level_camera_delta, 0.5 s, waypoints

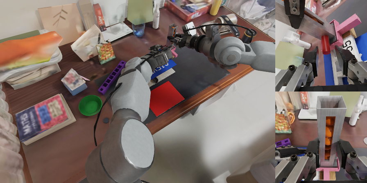R 151 581 650, -51 45 73, 82 1 57, 26. L 116 635 621, 38 46 80, 39 71 -59, 28. Camera 814, -1 86 52, 100 1 0

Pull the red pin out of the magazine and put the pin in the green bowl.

R500501500499500498474 L502502502500500500472
